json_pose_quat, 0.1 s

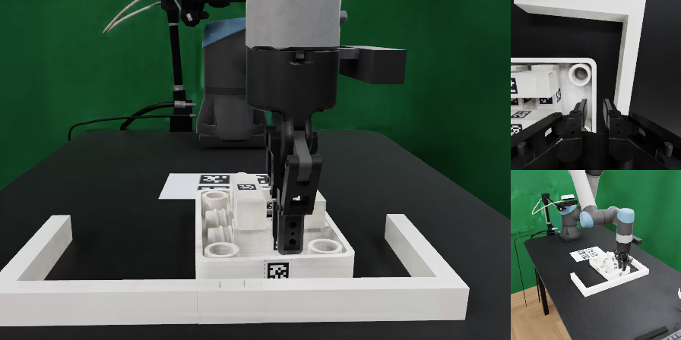R 622 5 63, 0 0 -100, 100 0 0, 24. Camera 1030 -74 232, -96 12 -27, 12 99 1
{"arm": {"position": [0.622, 0.005, 0.063], "rotation": [0.001, -0.708, -0.706, -0.002], "gripper": 0.024}}

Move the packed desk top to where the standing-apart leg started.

{"arm": {"position": [0.622, 0.006, 0.049], "rotation": [0.002, -0.709, -0.705, -0.001]}}
